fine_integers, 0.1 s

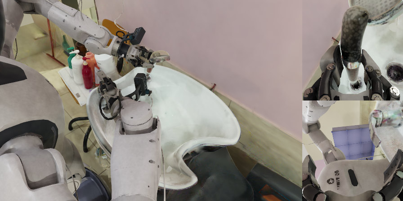R 276 -38 469, 7 97 -23, 0 -23 -97, 126. L 530 19 441, 61 -73 -29, -79 -54 -30, 35. Camera 90 -564 945, 42 57 -71, 81 -59 0
27579,-3790,46928,-18001,462,-609,12620,52968,1901,44090,18952,-12824,16326,3498

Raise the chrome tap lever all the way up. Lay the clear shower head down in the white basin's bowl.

28084,-10036,47387,-18227,340,-1874,12620,52701,-1879,48471,18792,-12914,16401,0
